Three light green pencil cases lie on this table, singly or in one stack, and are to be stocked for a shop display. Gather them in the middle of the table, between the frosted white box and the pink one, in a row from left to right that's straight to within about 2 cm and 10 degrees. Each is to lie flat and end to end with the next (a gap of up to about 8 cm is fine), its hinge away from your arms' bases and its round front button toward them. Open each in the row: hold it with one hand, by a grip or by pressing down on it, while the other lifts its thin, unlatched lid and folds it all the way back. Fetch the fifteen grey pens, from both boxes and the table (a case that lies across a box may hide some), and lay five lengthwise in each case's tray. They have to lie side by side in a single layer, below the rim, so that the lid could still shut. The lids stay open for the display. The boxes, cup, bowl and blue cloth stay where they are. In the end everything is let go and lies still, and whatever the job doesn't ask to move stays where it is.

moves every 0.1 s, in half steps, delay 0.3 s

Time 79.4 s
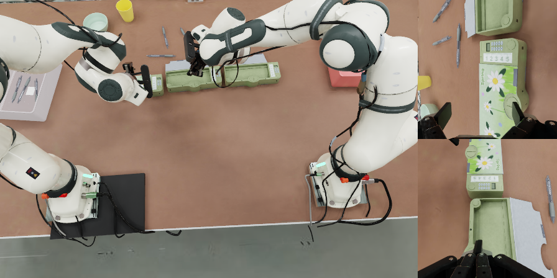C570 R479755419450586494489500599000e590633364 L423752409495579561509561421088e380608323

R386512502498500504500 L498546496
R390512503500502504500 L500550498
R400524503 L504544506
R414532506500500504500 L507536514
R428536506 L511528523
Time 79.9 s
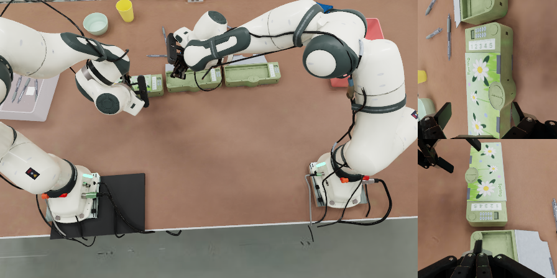C570 R461754416448585494489500599000e581640364 L418758404494578563508563423088e381609324

R439534511 L517520527
R449530514 L517518527
R455524512 L515516527
R464522508 L513516525
R472524509 L513516525
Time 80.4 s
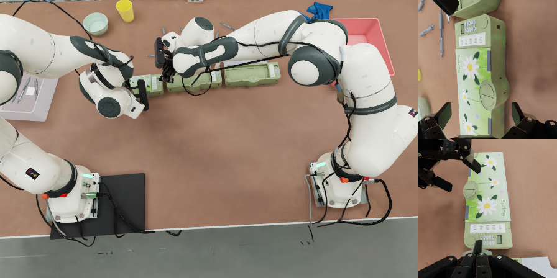C570 R449758414446584494490500600000e574649364 L417762403493578562508563423088e384610328

R480526507 L511516523
R484528509 L511516523
R486526509 L511516523
R484520509 L511514523
R484514509 L511514523
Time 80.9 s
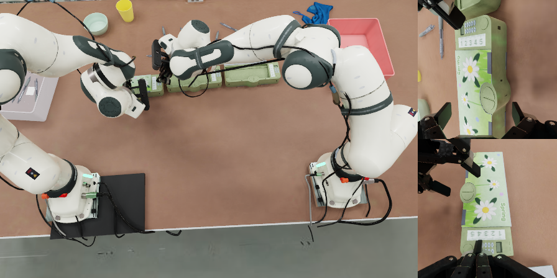C570 R446761414445584494490501600000e572653364 L418763404493578563508563423088e385611329

R484510509 L509512520
R484508509 L509512520
R484508507 L509510518
R484508507 L509510518
R486508505 L509510516
